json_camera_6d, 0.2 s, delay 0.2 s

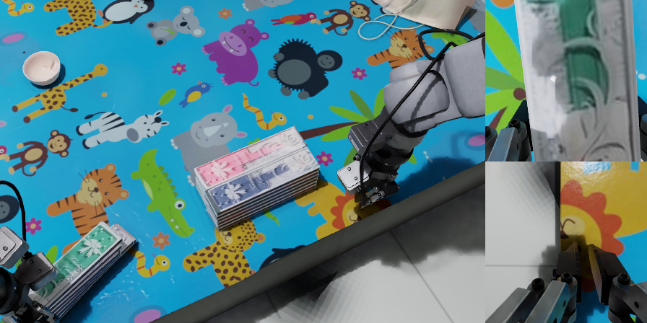R 215 75 1105, -11 54 83, -45 -77 45, 14. L -327 247 997, 11 38 92, 74 58 -33, 49. Camera 1015, 0 -50 -86
{"right": {"position": [0.215, 0.075, 1.105], "rotation": [-0.885, 0.329, -0.328, -0.453, -0.771, 0.448], "gripper": 0.014}, "left": {"position": [-0.327, 0.247, 0.997], "rotation": [0.659, -0.720, 0.215, 0.743, 0.581, -0.333], "gripper": 0.049}}

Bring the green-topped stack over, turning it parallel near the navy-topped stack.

{"right": {"position": [0.215, 0.075, 1.105], "rotation": [-0.885, 0.331, -0.329, -0.454, -0.770, 0.449], "gripper": 0.014}, "left": {"position": [-0.310, 0.270, 0.983], "rotation": [0.796, -0.589, 0.139, 0.588, 0.699, -0.408], "gripper": 0.039}}
